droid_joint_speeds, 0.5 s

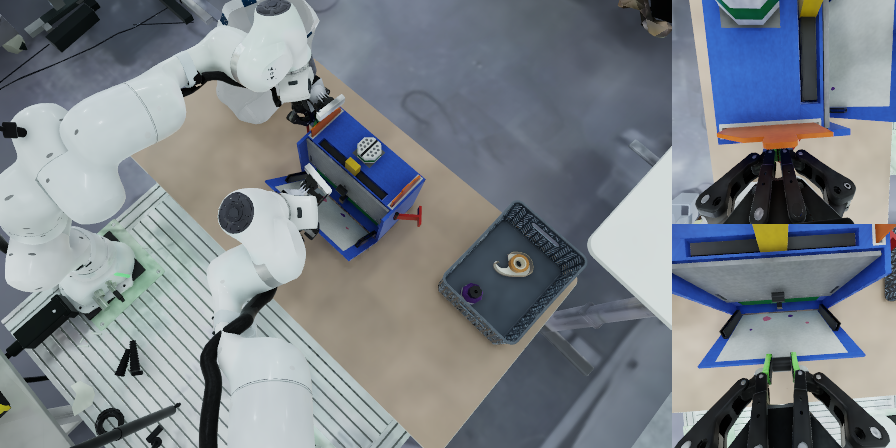R joints 50 1 -1 -119 -25 133 66, 448 13 171, 43 -1 -90, -2 -100 0, 27. L joints -45 26 39 -89 -35 109 93, 646 176 146, -1 -29 -96, -100 2 0, 0. Camera 255 -259 1183, 21 20 -96, 68 -73 0

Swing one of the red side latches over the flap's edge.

[-0.07, 0.15, -0.06, 0.30, 0.05, -0.05, -0.19, 1.00, 0.00, 0.00, 0.00, 0.00, 0.00, 0.00, 0.00, 1.00]
